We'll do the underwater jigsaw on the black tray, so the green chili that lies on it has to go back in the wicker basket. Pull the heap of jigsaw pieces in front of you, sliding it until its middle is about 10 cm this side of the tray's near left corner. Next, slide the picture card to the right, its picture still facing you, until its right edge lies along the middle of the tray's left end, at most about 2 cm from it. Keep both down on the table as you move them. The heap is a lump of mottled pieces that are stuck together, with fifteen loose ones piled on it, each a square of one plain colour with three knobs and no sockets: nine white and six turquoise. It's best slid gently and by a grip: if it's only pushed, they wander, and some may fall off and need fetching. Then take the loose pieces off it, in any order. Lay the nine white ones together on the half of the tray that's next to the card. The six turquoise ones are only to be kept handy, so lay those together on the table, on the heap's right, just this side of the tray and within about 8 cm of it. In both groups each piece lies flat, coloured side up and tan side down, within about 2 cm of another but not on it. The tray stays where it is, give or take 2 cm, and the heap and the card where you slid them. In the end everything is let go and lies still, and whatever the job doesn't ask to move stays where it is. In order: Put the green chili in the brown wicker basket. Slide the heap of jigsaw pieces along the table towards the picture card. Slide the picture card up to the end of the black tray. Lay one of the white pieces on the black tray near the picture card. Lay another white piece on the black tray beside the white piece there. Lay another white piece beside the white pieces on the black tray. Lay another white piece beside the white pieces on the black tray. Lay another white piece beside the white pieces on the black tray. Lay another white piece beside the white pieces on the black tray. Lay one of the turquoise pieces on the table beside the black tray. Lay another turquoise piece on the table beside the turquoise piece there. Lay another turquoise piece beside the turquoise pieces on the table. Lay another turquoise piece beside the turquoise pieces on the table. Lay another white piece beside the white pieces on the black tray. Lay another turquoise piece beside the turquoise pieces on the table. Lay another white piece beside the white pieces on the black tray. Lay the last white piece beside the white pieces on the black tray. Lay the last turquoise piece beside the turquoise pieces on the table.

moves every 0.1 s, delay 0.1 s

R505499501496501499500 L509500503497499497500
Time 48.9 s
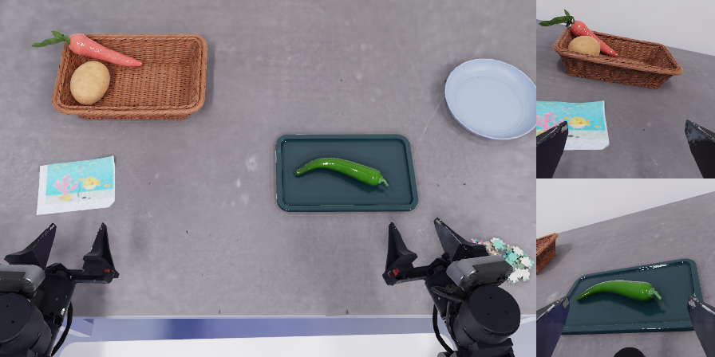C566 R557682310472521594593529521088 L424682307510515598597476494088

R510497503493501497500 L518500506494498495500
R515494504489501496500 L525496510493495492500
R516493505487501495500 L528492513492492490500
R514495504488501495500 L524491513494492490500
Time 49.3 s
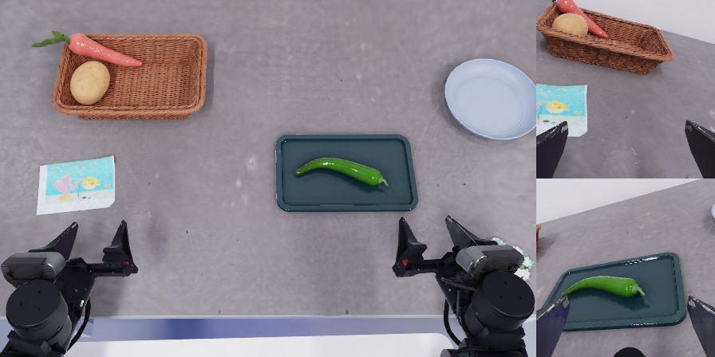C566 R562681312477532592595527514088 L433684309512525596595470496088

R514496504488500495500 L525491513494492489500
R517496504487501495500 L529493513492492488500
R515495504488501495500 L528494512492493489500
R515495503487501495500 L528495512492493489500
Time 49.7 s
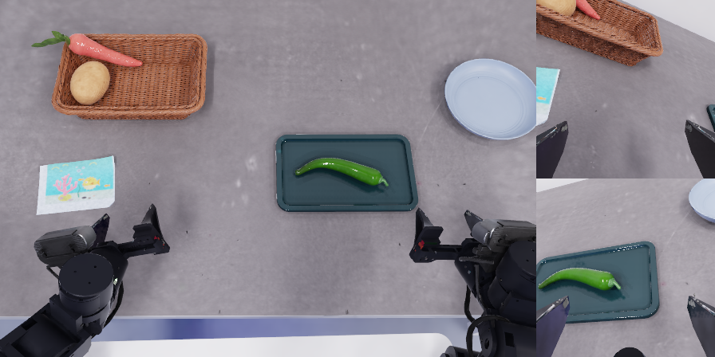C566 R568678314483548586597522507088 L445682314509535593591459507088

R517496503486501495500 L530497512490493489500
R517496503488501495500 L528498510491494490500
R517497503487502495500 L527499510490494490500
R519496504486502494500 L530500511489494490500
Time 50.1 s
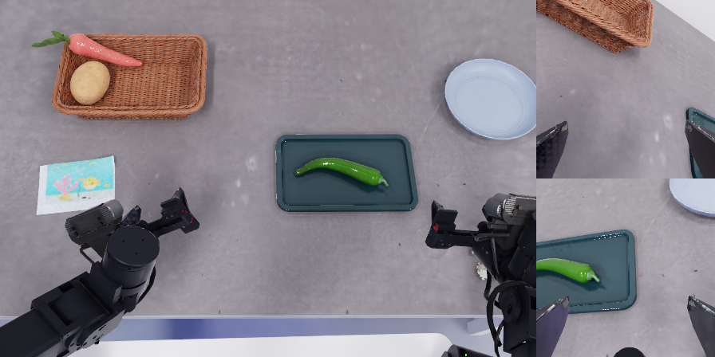C566 R574676316488563577599517502088 L456680319508544589584449518088

R518496503487502494500 L528500510490495491500
R518496503487502495500 L529501509490495491500
R519496503486503495500 L532501510489495491500
R518497503487502495500 L530501509490496492500
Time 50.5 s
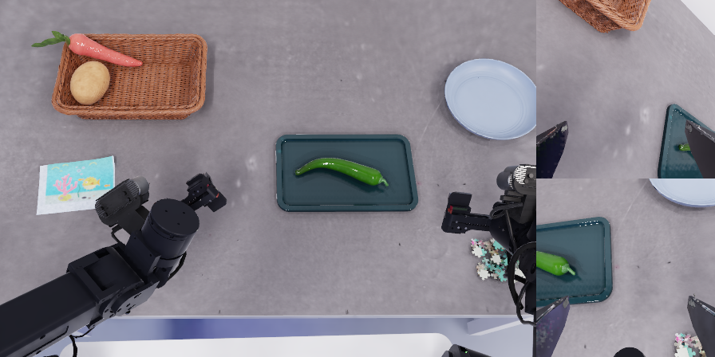C566 R582673319496577564600508496088 L470679325509555583574441531088

R518497502486502495500 L530503508489496492500
R519496502485503495500 L532505509488495491500
R518496502487503495500 L530505508489495491500
R518497501486503495500 L529506508489495492500
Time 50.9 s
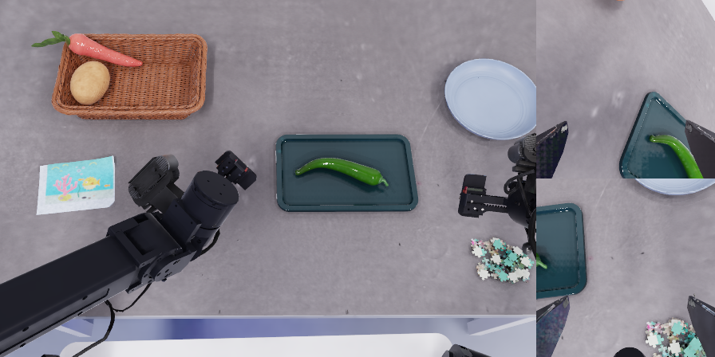C566 R588671321503586552600501492088 L480679329512563577566437541088

R519496502485503495500 L532506509488495491500
R517496502487502496500 L530507508489496492500
R513498500489502497500 L529508508489496492500
R511499500491502497500 L532508509488496492500
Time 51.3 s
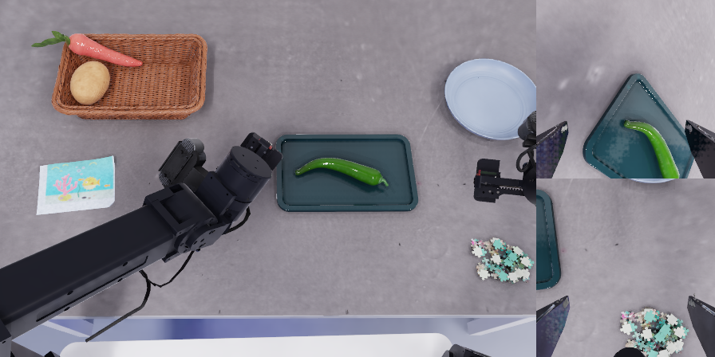C566 R594669323510592537599493490088 L492680334517570569555435552088

R509499500492501498500 L530507508489496493500
R505500499495500499500 L530508507489496492500
R502501499 L532508508488496492500
L529508508489496493500
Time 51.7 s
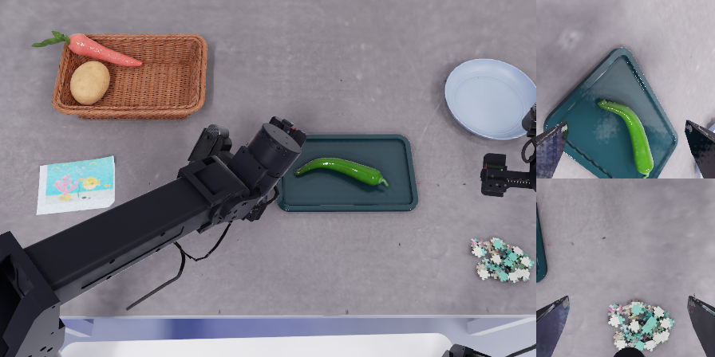C566 R597668323514594530599489489088 L506681339524576560542436564088

L529509508488496493500
L532510509487495492500
L529510507489496493500
L525510506489496494500
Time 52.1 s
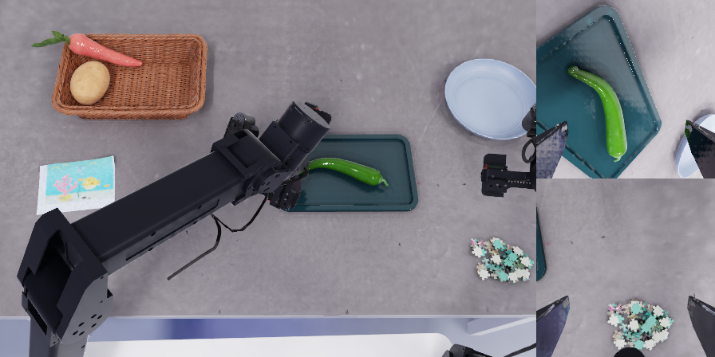C566 R597668323514594530599489489088 L517681344531580552532440573088

L523509506490497495500
L520510505491497495500
L515510503493497497500
L512509503494498498500
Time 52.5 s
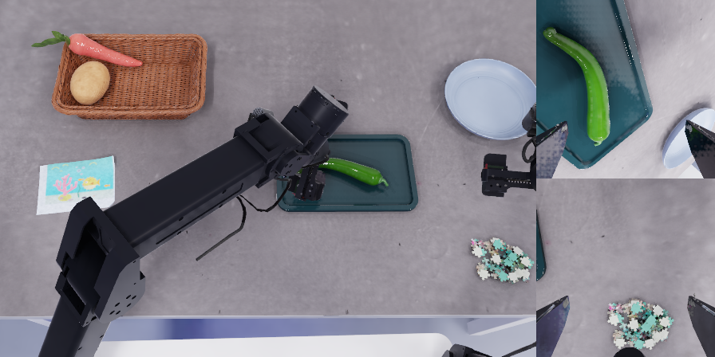C566 R597668323513595529599489489088 L526682347537581545524445580088

L510508503495498499500
L508509501495499500500
L506510501496499500500
L505509501496499500500
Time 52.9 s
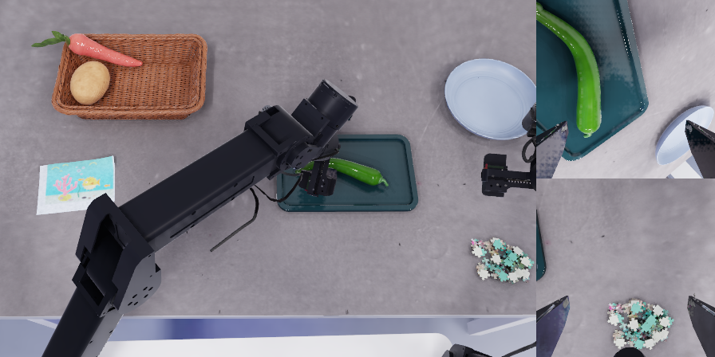C566 R597668323513595529599489489088 L530683348540582542520448583088

L506509502496499500500
L506509502496499500500
L503509501497499501500
L499509500
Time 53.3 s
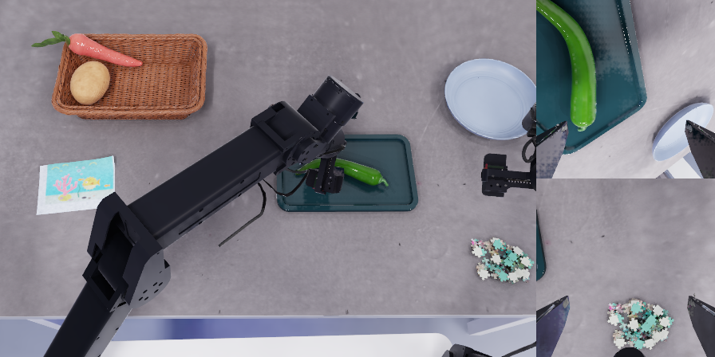C566 R597668323513595529599489489088 L533683349542582540518449584088

L498508500
L498508500
L498508500
L498508500
L499506500
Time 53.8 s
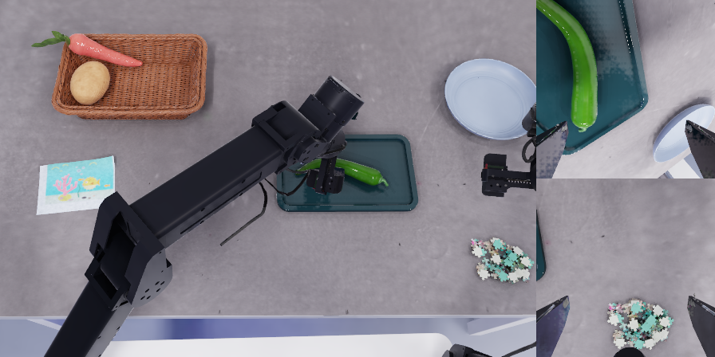C566 R597668323513595529599489489088 L533684349541582539518451585088

L499503500
hold
hold
hold
L506509496500501501462
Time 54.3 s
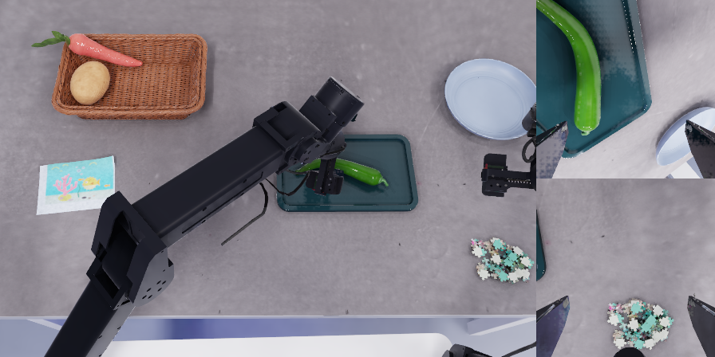C566 R597668323513595529599489489088 L533685349540583539518451585088

L512518492500503501462
L519526488500505502475
L522527486500506502494
L519524488500506502500
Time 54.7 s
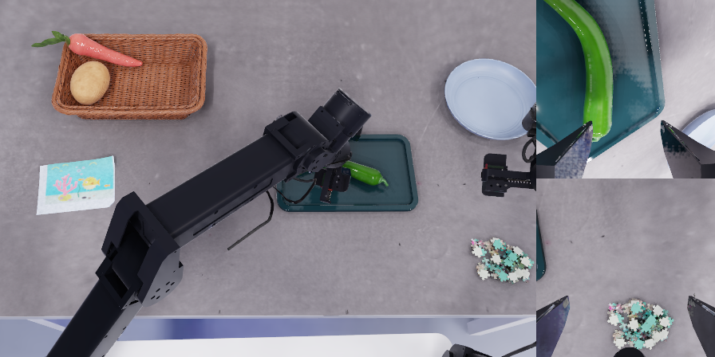C566 R597668323513595529599489489088 L537692347540584537522452585051

L513514494501504501500
L510511499500502501500
L509511502499501502500
L506513501498501504500
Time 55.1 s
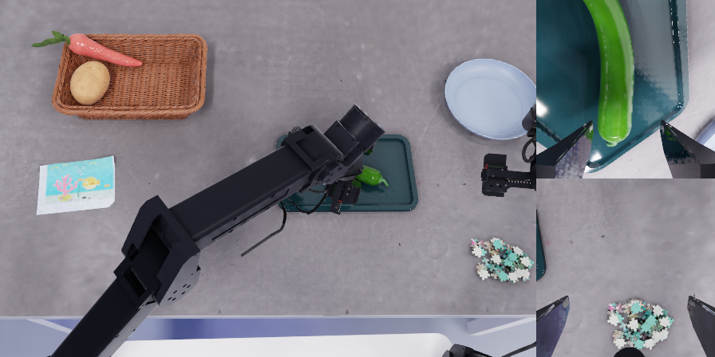C566 R597668323513595529599489489088 L542699345540585535526453585051

L504512500498501504500
L503510499498501504500
L502506499
L501507499499501503500
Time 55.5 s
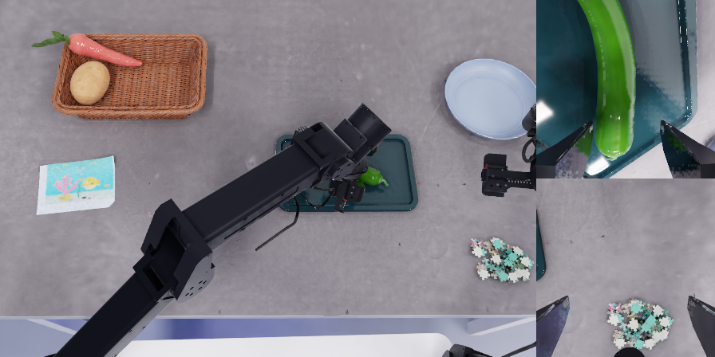C566 R597668323513595529599489489088 L544702346537587533527456586051

L502507500
L502509500499501503500
L503509500498501503500
L500507498498501503500
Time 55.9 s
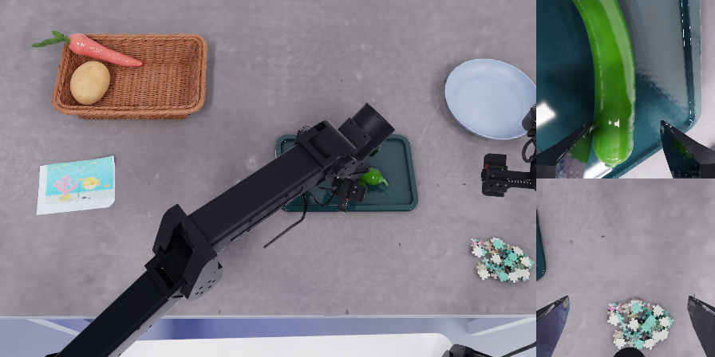C566 R597668323513595529599489489088 L545703348536588532528457586051

L498505496499501503500
L499502497
hold
L501502498
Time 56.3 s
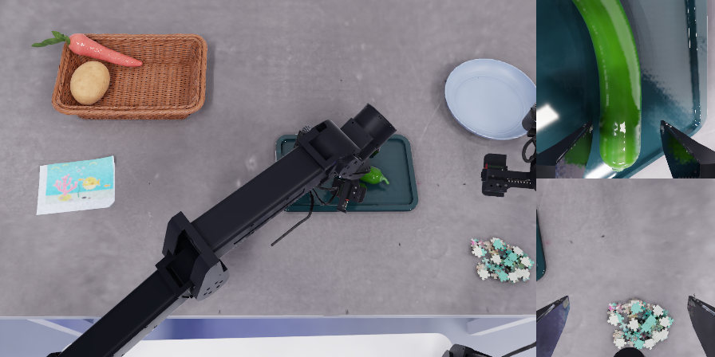C566 R597668323513595529599489489088 L545704347534589531529459586051

L501502499
L500501499
hold
hold
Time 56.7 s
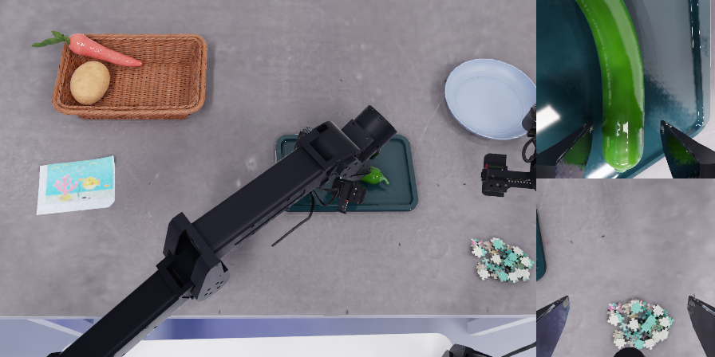C566 R597668323513595529599489489088 L545705347534589531530459586051

hold
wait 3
L501501500499500500467
L501502500499500500467
L501502501499500500480
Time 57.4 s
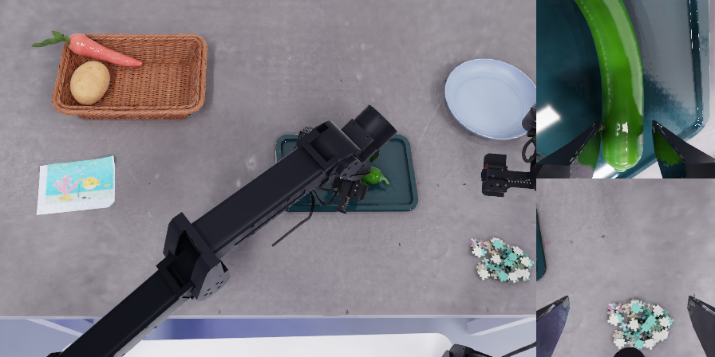C566 R597668323513595529599489489088 L545705347534589531530459586028

L501502500499500500491
L501501500499500500491
L501501500499500500492
L499495499501500498490
L498487499
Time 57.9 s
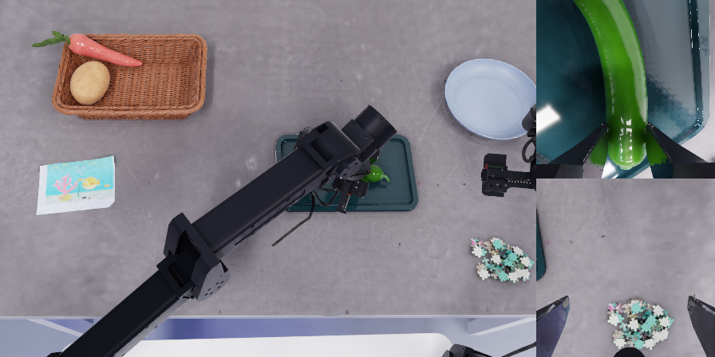C566 R597668323513595529599489489088 L545705347534589531530459586027

L498488499
L499494499
L497504497
hold
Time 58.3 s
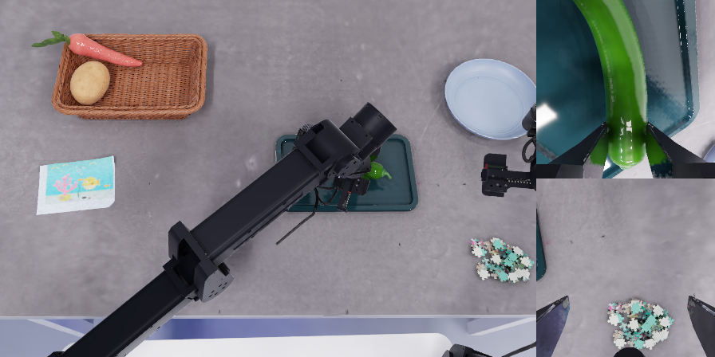C566 R597668323513595529599489489088 L545703346535588532529458586027

L501494500
L501494500
L501495500
L502495501
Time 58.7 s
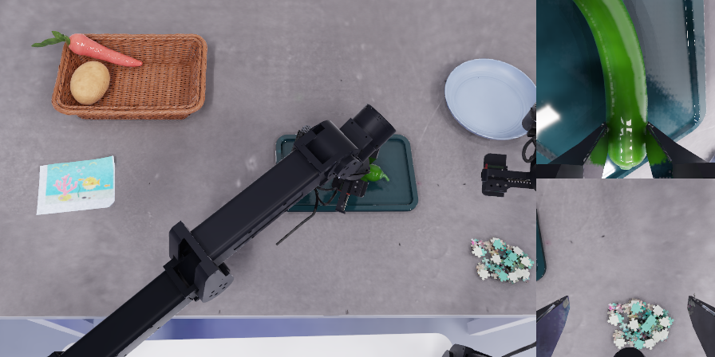C566 R597668323513595529599489489088 L544703346534589531530458586027

L502495501
L501496501
L501497500
L500497500
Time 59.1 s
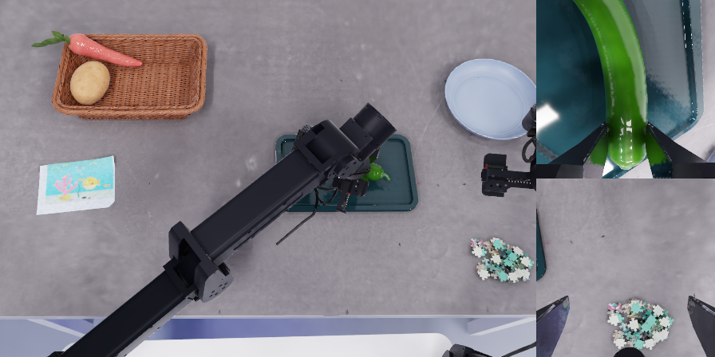C566 R597668323513595529599489489088 L545703346535588531529458586027

L500497500
L500497500
L501497501
L501497501
L501497501
L501496501
L501497501
L501497501
L501496501
L501497501
L501497501
L501496501
L501496501
L501497500
L501497500
L501497500
L500496501
L498492504501501500490
L495488507502503501490
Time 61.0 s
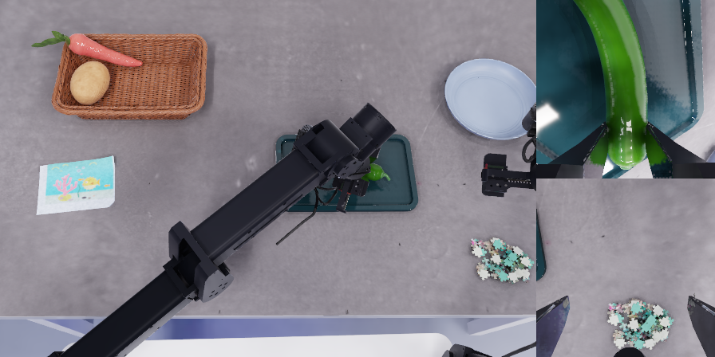C566 R597668323513595529599489489088 L545701346536588532529457586026

L491494507502505504490
L483511506500506509490
L478517505499507512490
L475512503500507512490
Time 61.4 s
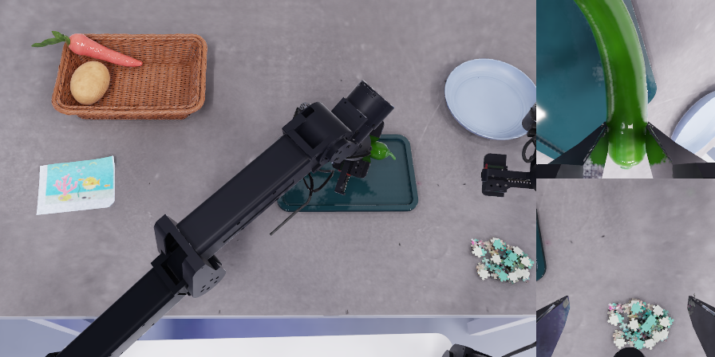C566 R597668323513595529599489489088 L543688351541583538531448580026

L472508502501508511490
L469510500501508512490
L467513497500508512490
L472494499504507506490
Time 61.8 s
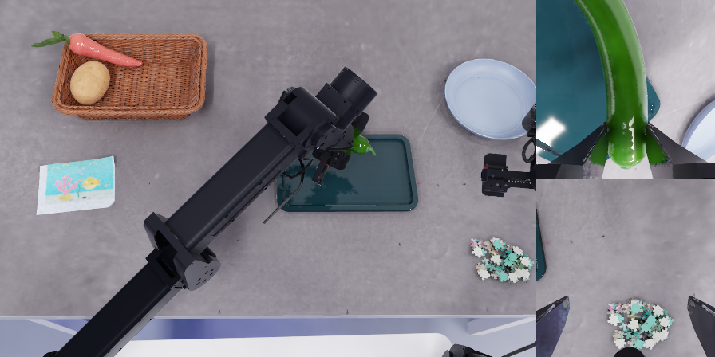C566 R597668323513595529599489489088 L533688352533588534545453576026

L475483499507507501490
L478484497508506499490
L481491496508505498490
L484494495508504497490
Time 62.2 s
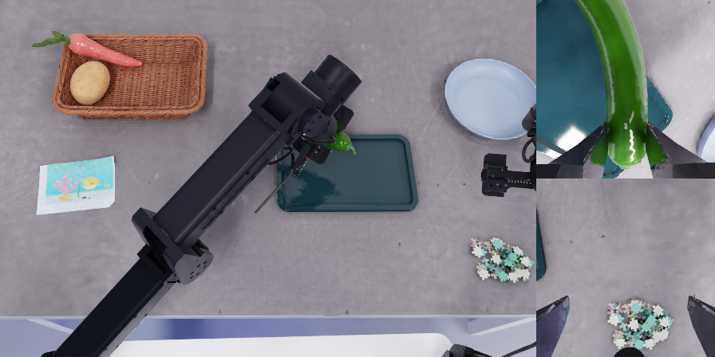C566 R597668323513595529599489489088 L527684353531589534551455573026

L486494495508504497490
L486493495508503496490
L487493496508502496490
L487493497508502495490
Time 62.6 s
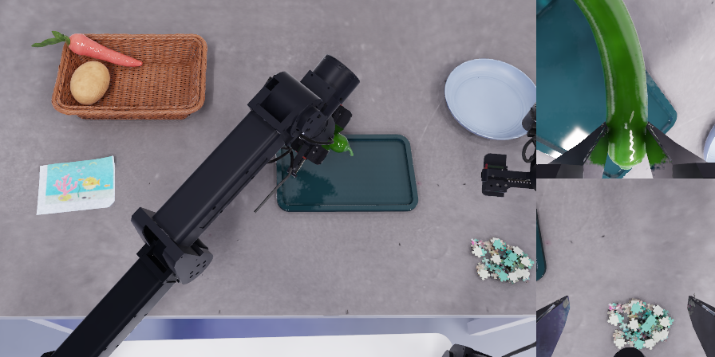C566 R597668323513595529599489489088 L526684352530590533553456572026

L488493497508502495490
L488493497508501495490
L488493497508501495490
L488494497508501495490
L488494497507501495490
L488494497507501495490
L488494497507501495490
L488494497507501495490
L488494497507501495490
L488494497507501495490
L488494497507501495490
L488494497507501495490
L488494497507501495490
L488494497507501495490
L488494497507501495490
L488494496507501495490
L488494496507501495490
L488494496507501495490
L488494496507501495490
L488494496507501495490
L488494496507501495490
L488494496507501495490
L495494508503503501490
L488492515505506503490
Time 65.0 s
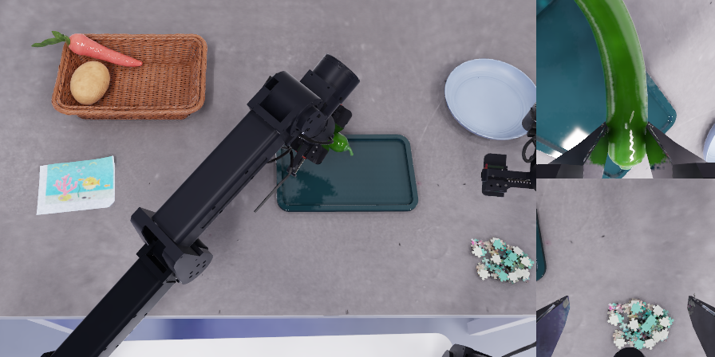C566 R597668323513595529599489489088 L526682353531589535554454571026

L480497523506509506490
L472520526503511513490
L473545518498511517490
L483562504491507518490
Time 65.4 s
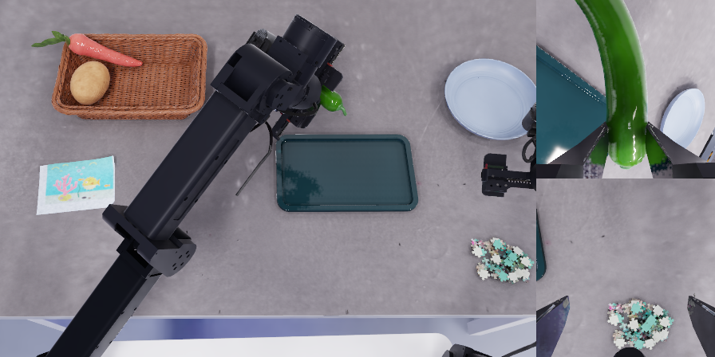C566 R597668323513595529599489489088 L518663364538577551558437552026

L491567493487504516490
L497565488485502514490
L496565489485501513490
L495565491485501513490
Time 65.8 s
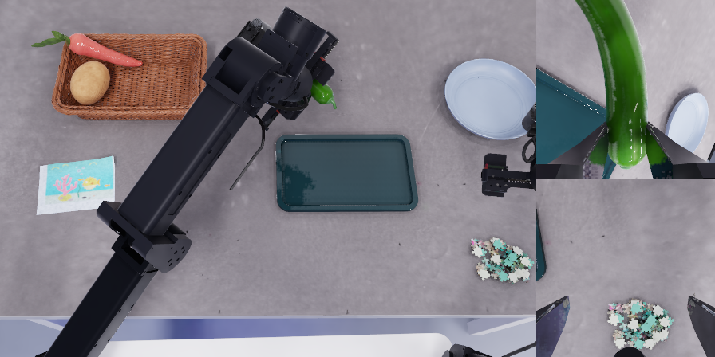C566 R597668323513595529599489489088 L518664364538577551560438550026

L494565491485501513490
L494560491486501512490
L495554491487501511490
L495548492488500510490
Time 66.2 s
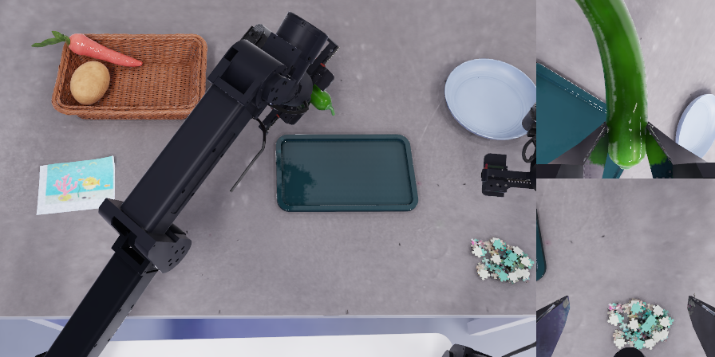C566 R597668323513595529599489489088 L517669364535581548563442552026

L495540493490500508490
L496531494492500506490
L497522495494500505490
L497515497496500503490
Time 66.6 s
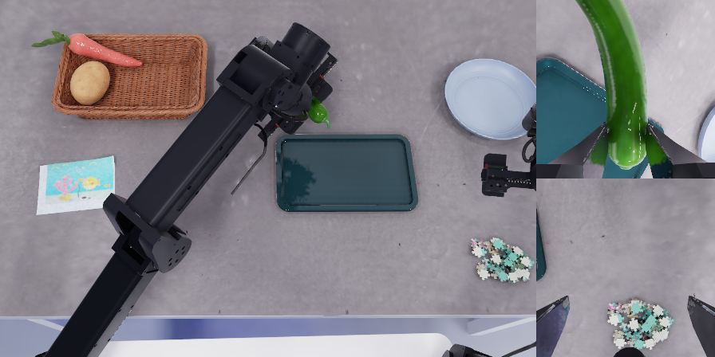C566 R597668323513595529599489489088 L517677363531585542566449556026

L498509498498500502490
L499505499
L499503499
hold
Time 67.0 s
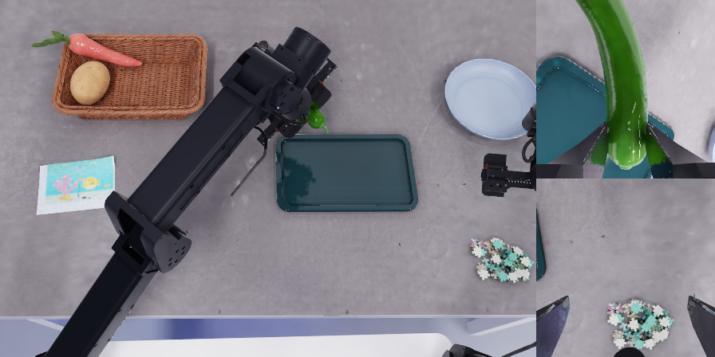C566 R597668323513595529599489489088 L516679362529587540567452557026

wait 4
L484501498499504506490
L469501496498508512490
L473498497499507510490
L471493504503509508490
